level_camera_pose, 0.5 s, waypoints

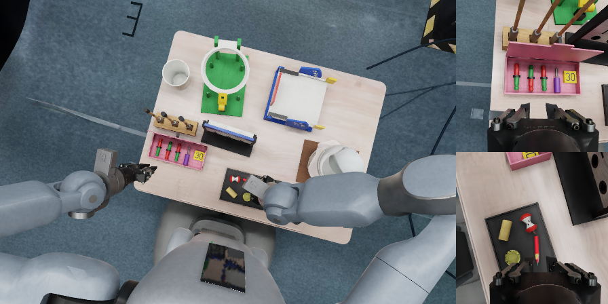R 90 1071 -62, -14 99 9, 53 0 85, 20. L -244 1010 -1, 31 93 19, 93 -26 -25, 26. Camera 1138, 0 100 5, 100 0 0
R523768235486599509553500585020 L439753250531593519593474475026

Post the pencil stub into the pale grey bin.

R521780235485598509550500587020
